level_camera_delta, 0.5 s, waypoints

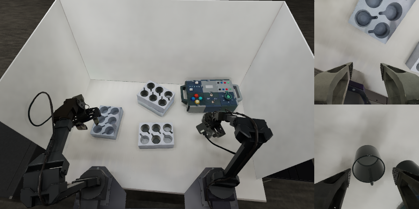R 303 971 415, 0 100 4, -39 -3 92, 67. L -349 788 365, 1 100 1, 92 -1 39, 46. Camera 1030, -2 85 53, 100 2 0

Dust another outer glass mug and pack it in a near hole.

R498507493498500500490 L500500500500500500501
